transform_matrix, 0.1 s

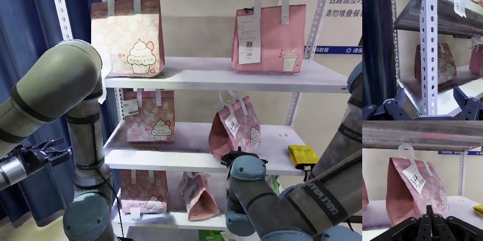R 317 -100 506, 100 -7 0, -7 -100 0, 0. L 250 534 517, 91 -42 0, -42 -91 0, 88. Camera -349 10 966, 87 14 -47, 16 -99 0
right matrix: -0.002 -0.068 0.998 0.317 -0.001 -0.998 -0.068 -0.100 1.000 -0.001 0.002 0.506; gripper: 0.000
left matrix: 0.000 -0.424 0.906 0.250 0.001 -0.906 -0.424 0.534 1.000 0.001 0.000 0.517; gripper: 0.088

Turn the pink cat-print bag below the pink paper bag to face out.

right matrix: -0.002 -0.045 0.999 0.316 -0.001 -0.999 -0.045 -0.105 1.000 -0.001 0.002 0.502
left matrix: 0.001 -0.426 0.905 0.250 0.000 -0.905 -0.426 0.534 1.000 0.000 0.000 0.517
